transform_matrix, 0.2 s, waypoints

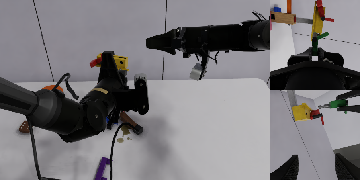R 416 -97 284, 34 92 -21, -84 40 36, 49. L 369 -18 221, 91 -34 -23, 26 4 97, 11. Camera -181 -3 618, 78 -6 -62, -8 -100 0
right matrix: -0.418 -0.842 0.342 0.416 -0.057 0.399 0.915 -0.097 -0.907 0.363 -0.215 0.284; gripper: 0.049
left matrix: 0.320 0.257 0.912 0.369 0.939 0.043 -0.342 -0.018 -0.127 0.965 -0.228 0.221; gripper: 0.011

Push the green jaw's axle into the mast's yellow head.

right matrix: -0.421 -0.842 0.338 0.416 -0.055 0.396 0.917 -0.097 -0.905 0.367 -0.213 0.284
left matrix: 0.334 0.176 0.926 0.386 0.942 -0.059 -0.329 -0.015 -0.003 0.983 -0.186 0.222; gripper: 0.000
